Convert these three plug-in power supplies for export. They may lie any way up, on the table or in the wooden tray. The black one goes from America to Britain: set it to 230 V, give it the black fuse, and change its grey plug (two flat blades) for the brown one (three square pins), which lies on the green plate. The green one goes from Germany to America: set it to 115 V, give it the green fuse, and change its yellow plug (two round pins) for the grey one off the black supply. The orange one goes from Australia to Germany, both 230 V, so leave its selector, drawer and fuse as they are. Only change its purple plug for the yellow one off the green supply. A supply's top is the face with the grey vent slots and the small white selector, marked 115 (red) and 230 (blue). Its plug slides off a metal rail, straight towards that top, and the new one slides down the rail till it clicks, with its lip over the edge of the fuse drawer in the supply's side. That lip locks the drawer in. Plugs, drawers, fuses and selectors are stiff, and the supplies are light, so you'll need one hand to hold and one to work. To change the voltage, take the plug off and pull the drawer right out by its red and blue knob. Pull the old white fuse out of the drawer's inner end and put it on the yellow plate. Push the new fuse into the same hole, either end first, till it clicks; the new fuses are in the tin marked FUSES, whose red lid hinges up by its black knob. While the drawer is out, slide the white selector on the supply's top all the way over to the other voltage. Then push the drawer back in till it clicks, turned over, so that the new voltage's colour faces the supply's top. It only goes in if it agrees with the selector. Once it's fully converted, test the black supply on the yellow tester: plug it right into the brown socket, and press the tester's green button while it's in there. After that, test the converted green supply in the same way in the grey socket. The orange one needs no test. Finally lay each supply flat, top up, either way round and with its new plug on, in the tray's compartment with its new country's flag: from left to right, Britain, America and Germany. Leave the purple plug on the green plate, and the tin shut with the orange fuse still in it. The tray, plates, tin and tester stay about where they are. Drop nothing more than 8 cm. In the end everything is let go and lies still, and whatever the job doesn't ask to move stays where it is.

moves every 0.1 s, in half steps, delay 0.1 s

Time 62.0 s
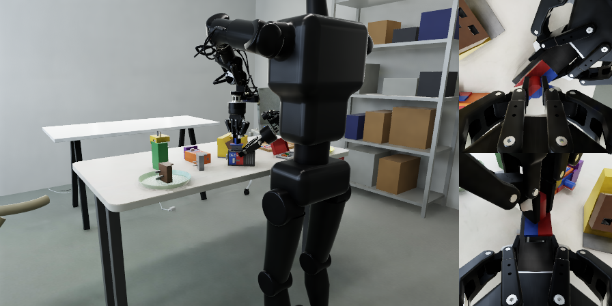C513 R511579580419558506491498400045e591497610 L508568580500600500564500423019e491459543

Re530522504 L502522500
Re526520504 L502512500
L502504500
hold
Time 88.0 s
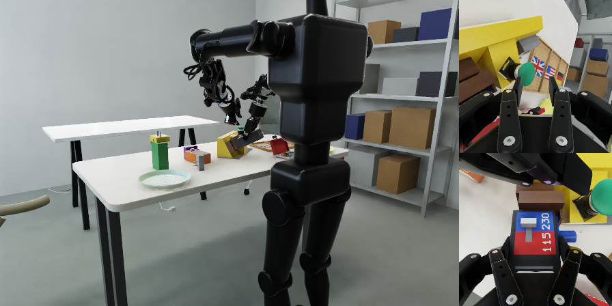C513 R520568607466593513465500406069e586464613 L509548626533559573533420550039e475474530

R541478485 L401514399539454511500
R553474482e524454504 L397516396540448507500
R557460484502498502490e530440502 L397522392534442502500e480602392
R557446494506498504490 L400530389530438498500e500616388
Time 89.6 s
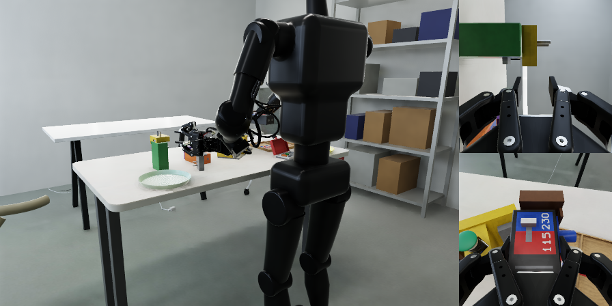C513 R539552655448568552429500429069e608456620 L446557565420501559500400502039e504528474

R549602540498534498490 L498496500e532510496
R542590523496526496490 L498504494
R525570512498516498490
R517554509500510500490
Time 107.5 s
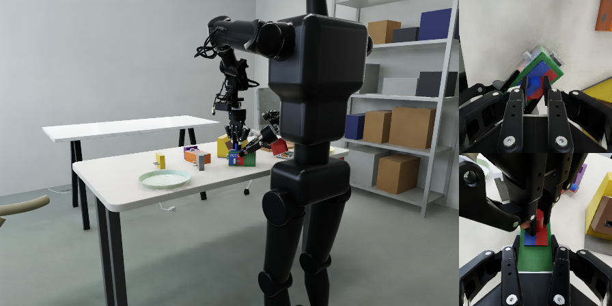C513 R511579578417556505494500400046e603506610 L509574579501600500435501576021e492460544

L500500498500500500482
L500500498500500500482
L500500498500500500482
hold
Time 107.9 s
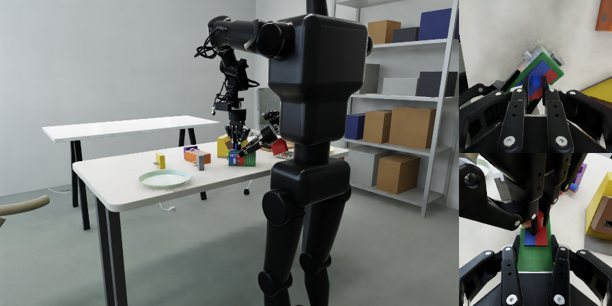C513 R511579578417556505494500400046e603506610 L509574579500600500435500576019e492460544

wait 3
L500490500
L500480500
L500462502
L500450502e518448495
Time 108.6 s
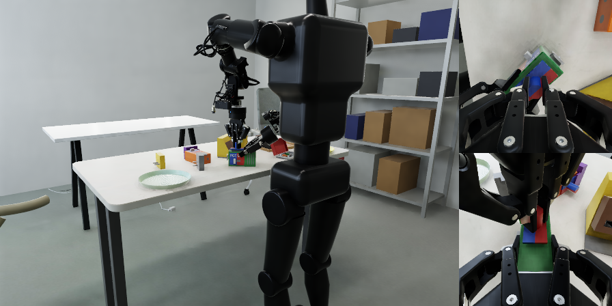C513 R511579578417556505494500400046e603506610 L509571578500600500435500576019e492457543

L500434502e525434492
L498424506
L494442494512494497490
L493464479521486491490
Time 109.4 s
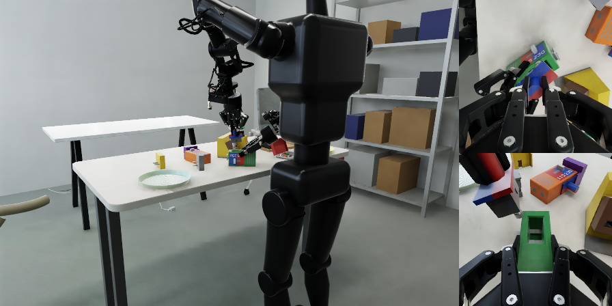C513 R511579578417556504494500400046e603506610 L506557568511594533421489560019e479445524

L489552431551454466490
L488568439550454468490
L487576451546458469490
L487580459544460469490e501680380
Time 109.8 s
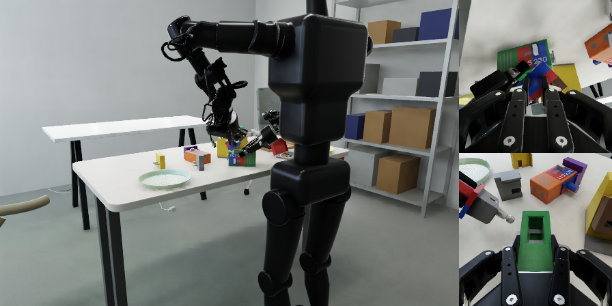C513 R511579578417556504494500400046e603506610 L504565559514567573405490528019e464470506

L491562481534470478490e516636389
L485548485523474486490e526596420
L495526492510488495490
L500510498
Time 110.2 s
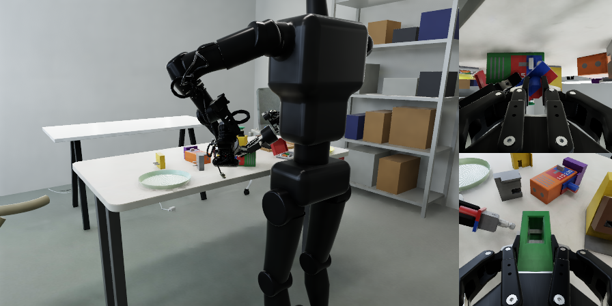C513 R511579578417556504494500400046e603506610 L503575556507548588400499508019e466494491

L500500502
hold
hold
L500498504
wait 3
L501502510
L503502520500498500490
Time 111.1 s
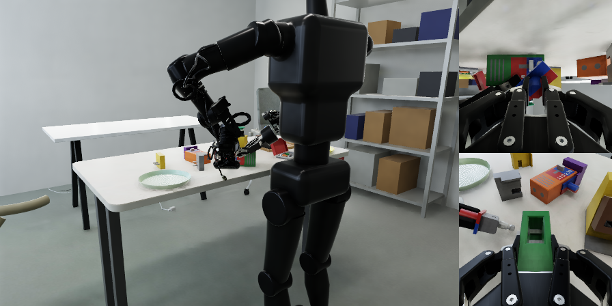C513 R511579578417556504494500400046e603506610 L503576556507547588400499508019e467496490

L506502523
L511502521e508514478
L517502511e508518467
L518502497
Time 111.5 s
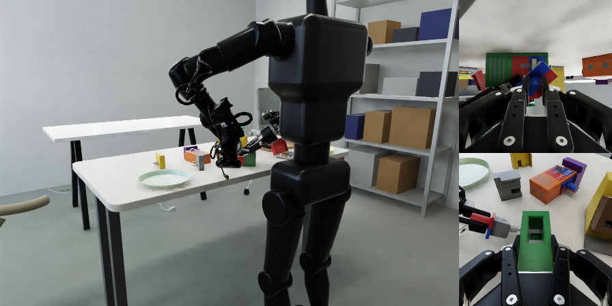C513 R511579579417556505494500400046e603506610 L505577560506547588400499508019e468498490

L526500496
L534500496
L536500497e514522467
L532500496e515520465
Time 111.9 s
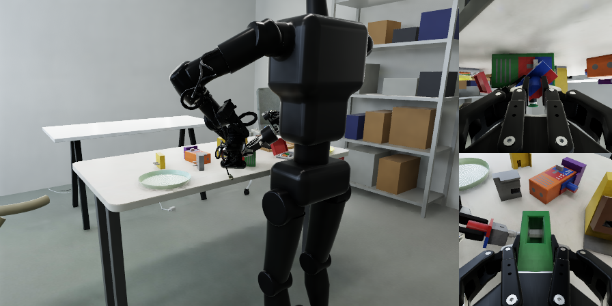C513 R511579579417556505494500400046e603506610 L508577560505547588400498506019e469501486

L520498497
L512498497
L510498499
L510498499
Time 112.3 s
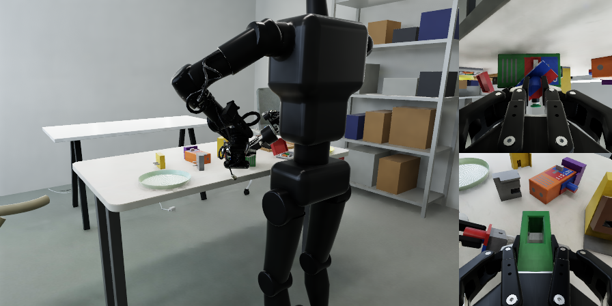C513 R511579579417556505494500400046e603506610 L510577560505547588400499506019e471503482

L508498499
L508498499
L508498499
L508500499
L506500498
L506500498
L506500500
L504500500
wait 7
R500502500500498498515 L495492484
R500502500500498498515 L488484469
R516478499500500500513 L488468473
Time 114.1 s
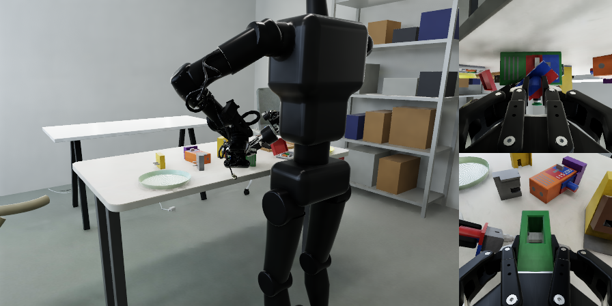C513 R512579579418557505494500400051e604505611 L512575558507546588400500508019e470502481

R527448492e539490517 L479454486500500506490e496464448
R536424499490502497500e554472530 L491454509510514525490e503480454
R537408509480508493500 L495470518515522539490
R518388527467518486500 L504484528519530545490
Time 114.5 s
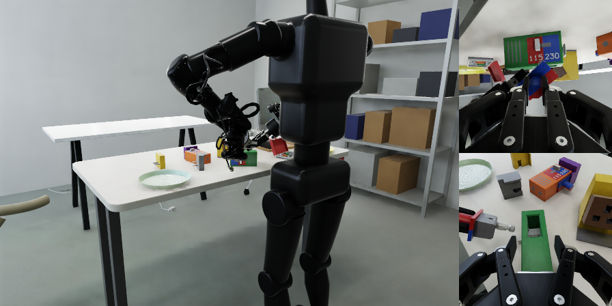C513 R519570579420561504492496400059e611501615 L513566557511543590402489517019e470497474

R505382538451526478500 L507488537523536550490
R501400542451536484500 L511490539524538552490e506514500
R509434541455542487500 L511490539524538552490e508514497
R524480532455548487500 L507494537524534552490
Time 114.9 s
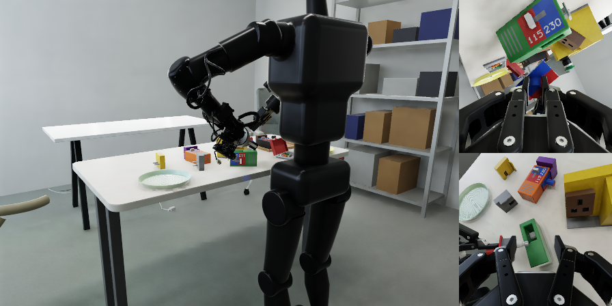C513 R523552586432573498466466412059e618488621 L518563564525534591421452539019e470499476

R528504532459554489500e520482505 L509492539524536552490
R532516524459556487500e510474507 L511488543526538552490
R528510522461556487500 L511486543526538552490e496500522
R523498516461556489500 L513486543524538552490e496500522
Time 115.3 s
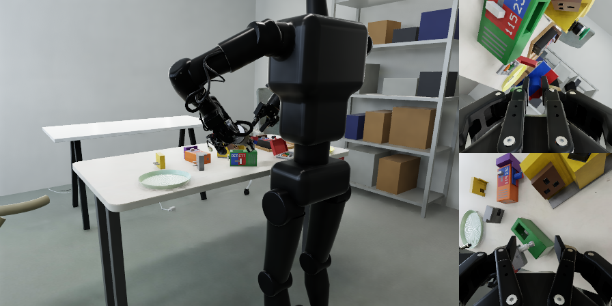C513 R530554592440580499432448448059e622485622 L523561570540529587459421546019e469500481

R519488511461558489500 L509486543526536552490
R513478509463558491500e500476504 L511484543526538550490
R510474507462558493500 L511484543525538548490
R510484505464558499500 L505488536520526535490
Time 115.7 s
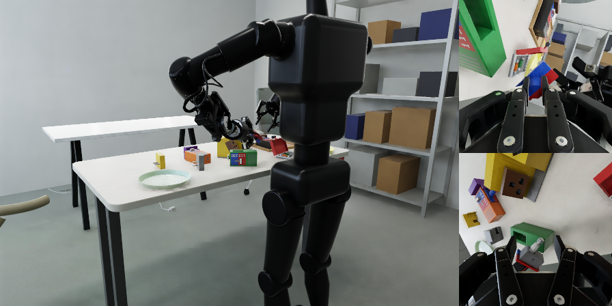C513 R536553595448585499415448499059e624482622 L528559577554533578504407536019e468498487

R516496503466560504500 L502490528514516523490
R522514500469562508500e522488500 L497494514507508513490
R522522500473562512500e479420515 L491494509
R525522518483558509500e473428512 L492498505
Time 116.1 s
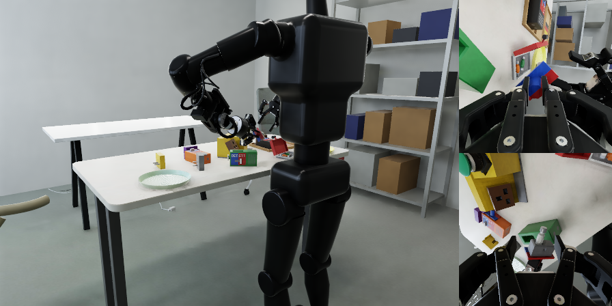C513 R538554593445584498425451544059e627484622 L530558581558535574522406528019e467497493

R528522528488554505500e486464505 L492498505
R522514524496534502500e494484502 L492498505
R508502507502506500500 L492498505
R496496500 L494498504
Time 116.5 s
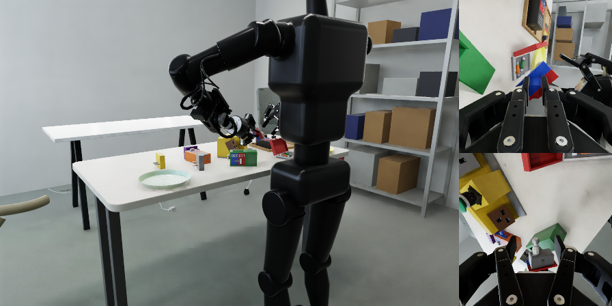C513 R542557595443582507441454567059e624477623 L530558581558535574522406527019e467497493

R496496500
R496496500
R496496502
R496496500
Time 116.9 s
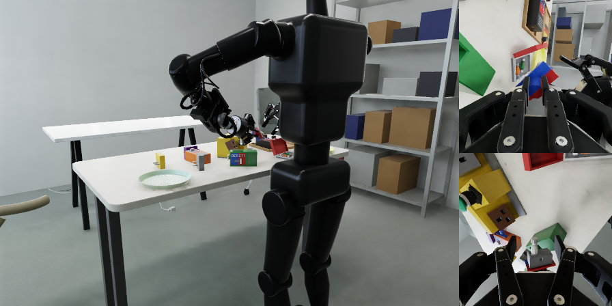C513 R542557595443582507441454566059e624476623 L529558581557535574522406527019e467496493

hold
hold
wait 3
R481510491500500500485
R461520481500502500485
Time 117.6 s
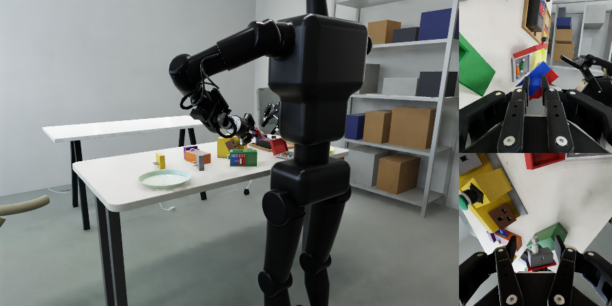C513 R541557595443582507441453566057e623477623 L529557581557535574522406527019e467496493

R461526481500500500490
R469528488
R484518495
R496508496e484490499
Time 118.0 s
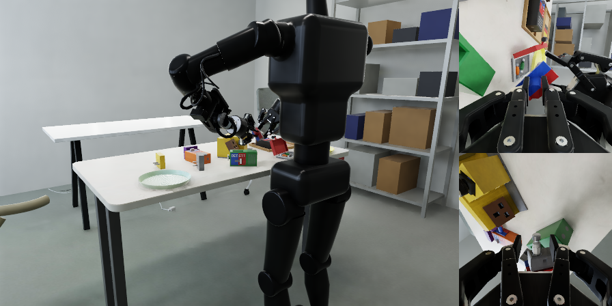C513 R534561592442581507442453566045e614480622 L529557581557535574522406527019e467496493

Re488486501
hold
hold
hold
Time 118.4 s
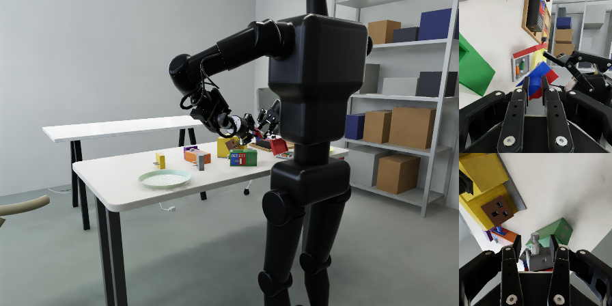C513 R534562592443582507442453566045e612479622 L529557581557535574522406527019e467496493

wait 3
R502500502500500500460
R500500502500500500460
R500500502500500500468
R500500500500500500487e480472499
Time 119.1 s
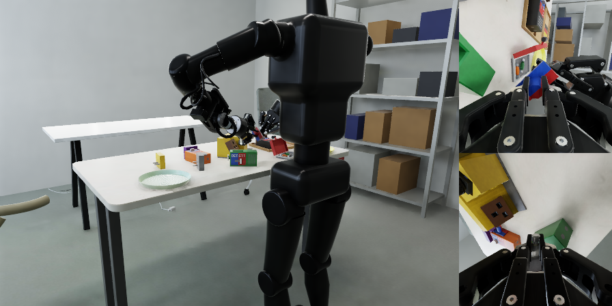C513 R534562592443582507442453566013e611478622 L529557581557535574522406527019e467496493

R500500500500500500487e474466498
R500498502502498500487
hold
Re476472496
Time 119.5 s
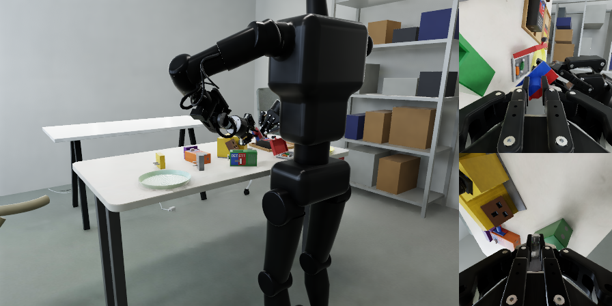C513 R534562592443582507441453566013e609475622 L529557581557535574522406527019e467496493

R507504511e478464496
R515508519
R524514532
R527516536
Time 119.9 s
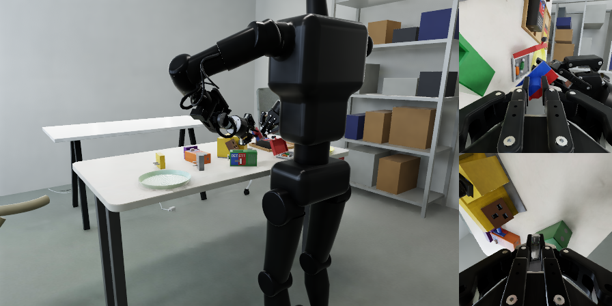C513 R535563594442581507441453565013e608471622 L529557581557535574522406527019e467496493

R527516538
R527514536e510478501
R549512540501498490490e518460499
R571508545503490482490
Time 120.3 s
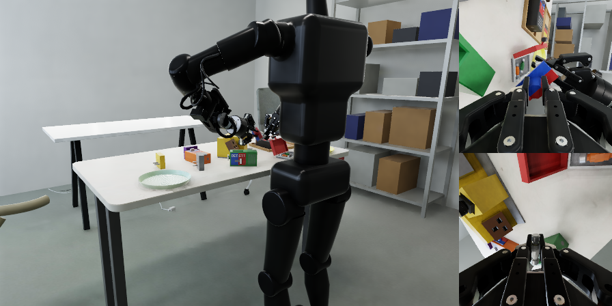C513 R542566600444582506439454565013e613468623 L529557581557535574522406527019e467496493

R596506555504484476490
R618506561504480470490
R621506573506476470490
R617508575506472472490
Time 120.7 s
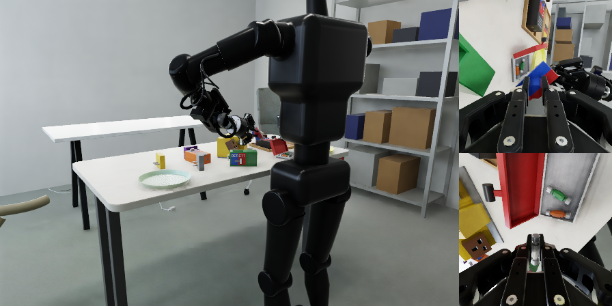C513 R563569609461592500422467552013e621458622 L529557581557535574522406527019e467496493

R615512578508470474490
R611514580508466476490
R608518582508462476490
R606520584508458476490
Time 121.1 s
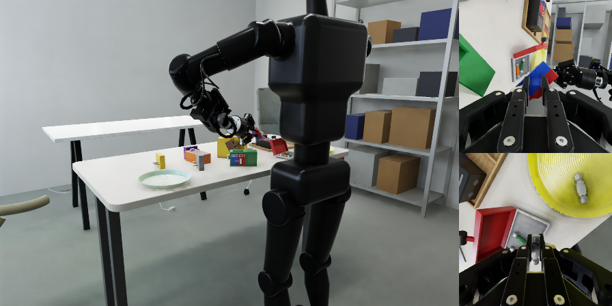C513 R587573624480598498405482527013e626452620 L529557581557535574522406527019e467496493

R603520580506460478490e508514503
R599522573505462480490e508522505
R574524553503474486490
R552528534501482490490
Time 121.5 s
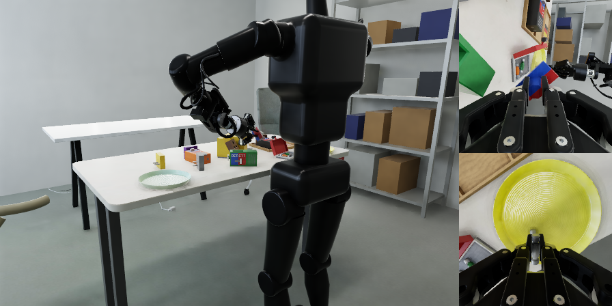C513 R608578641496600501400497495013e627456621 L529557581557535574522406527019e467496493

R525534514498490496490
R512538501496496498490
R500536496
R496530496
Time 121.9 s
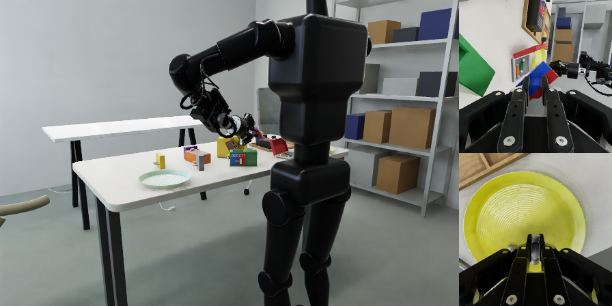C513 R614586645501600502401501488013e625462622 L529557581557535574522406527019e467496493

R494514494
R494500494
R492494497
R494494498
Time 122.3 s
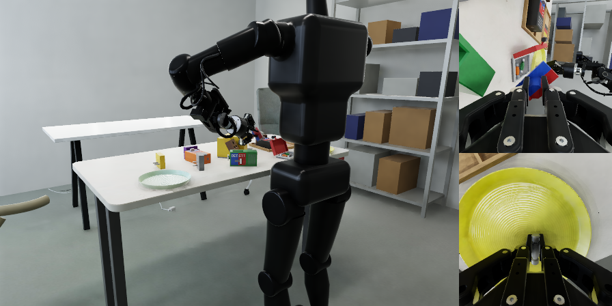C513 R614590645501600502401501487013e624466623 L529557581557535574522406527019e467496493

R494494496
R492494493
R496496498
hold
hold
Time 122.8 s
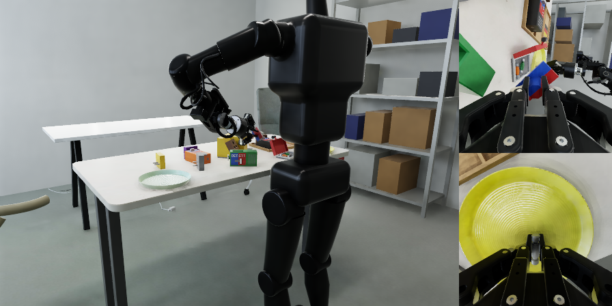C513 R613589644500600501401500488013e623465623 L529557581557535574522406527019e467496493

hold
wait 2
R500500500500502500514
R500500500500502500510
R500476500500500500508
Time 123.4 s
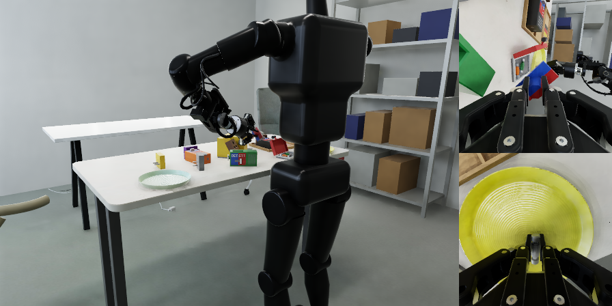C513 R613589644500600500401500489018e624464623 L529557581557535574522406527019e467496493

R498454500
R471446490507502509500
R441450478515502515500
R409466453513492515500
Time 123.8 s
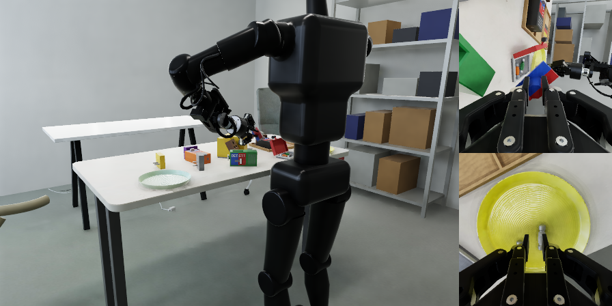C513 R609581643497600505401497489022e625458622 L529557581557535574522406527019e467496493

R388480438507484511500
R377494421498472500500
R380502417493464491500
R389504422491462489500e404516493
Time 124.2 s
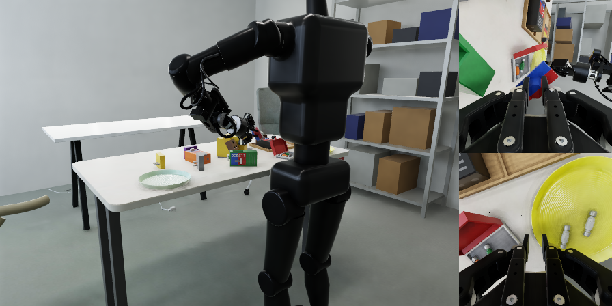C513 R588577631493599507403495475022e617454621 L529557581557535574522406527019e467496493

R401506429491464487500e409518485
R429506449495476492500
R454504467496484496500
R483502487498494496500
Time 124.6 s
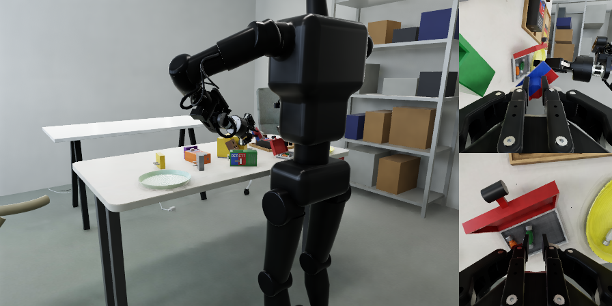C513 R570578619499600501411499455022e601457618 L529557581557535574522406527019e467496493

R492502495
hold
hold
hold
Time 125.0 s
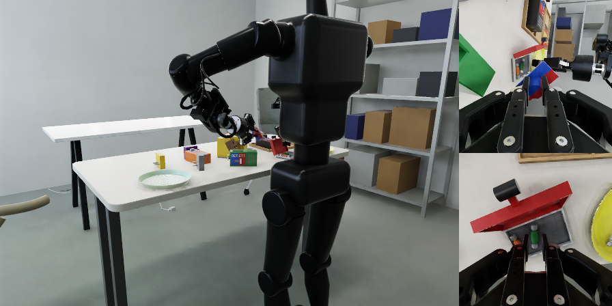C513 R569578618500600501411500454022e598458618 L529557581557535574522406527019e467496493

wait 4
R500514496
R501530492500498500500
R503538492
R502538496
R502534500
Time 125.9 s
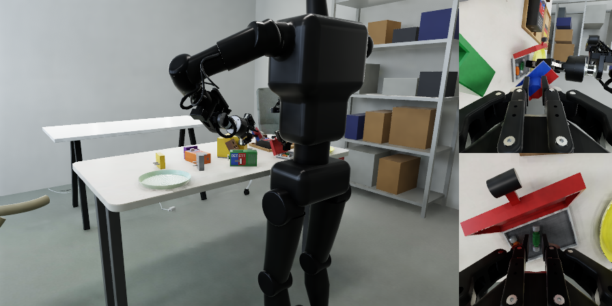C513 R569584616500600501412500453022e597462618 L529557581557535574522406527019e467496493

R502530500
R502518502
R502506502
hold
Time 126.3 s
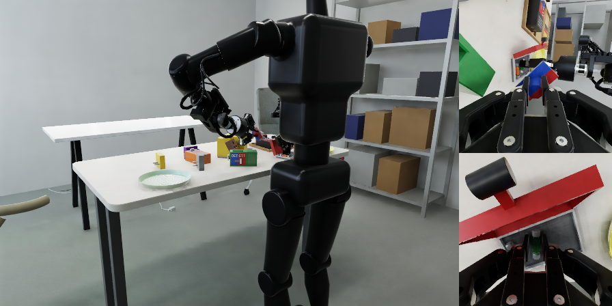C513 R569589616500600500412500453022e595466618 L529557581557535574522406527019e467496493

hold
hold
R502500502500498500478
R502500500500498500478
R500500502500500500488
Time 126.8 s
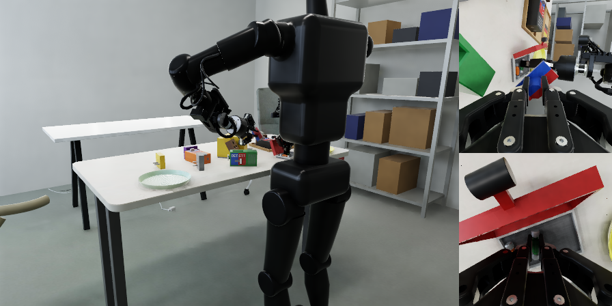C513 R569589616500600500412500453012e595466618 L529557581557535574522406527019e467496493

R500500502500500500488
R500500500500500500488
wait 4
R500478500
R500456500
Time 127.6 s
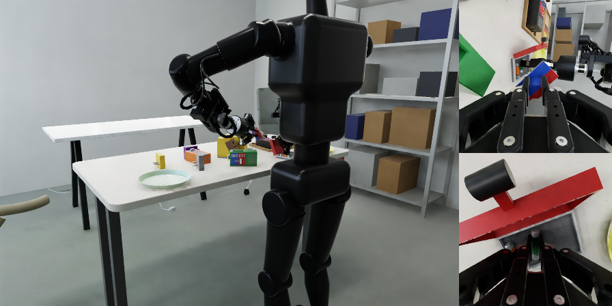C513 R569588616500600500412500453012e596465618 L529557581557535574522406527019e467496493

R490442499498512506490
R479440490495524512490
R465452485490540521490
R453464479486552527490
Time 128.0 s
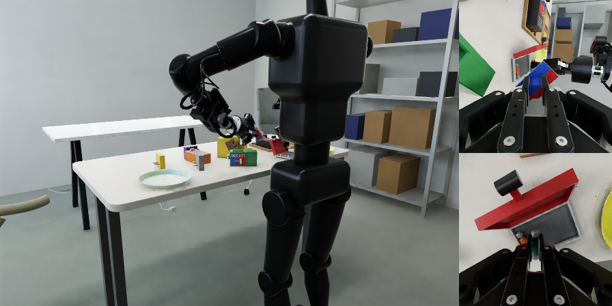C513 R566578614494600498407494464012e601458619 L529557581557535574522406527019e467496493

R452472474484558529490e545498511
R450474470484560531490
R452476470484562531490
R452476469482562531490
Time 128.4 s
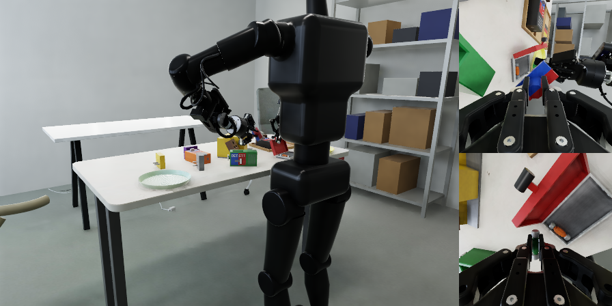C513 R555572609470595495405471508012e610458621 L529557581557535574522406527019e467496493

R452476467482562531490
R452476469482562531490
R460480467484552525490
R466484470486542521490
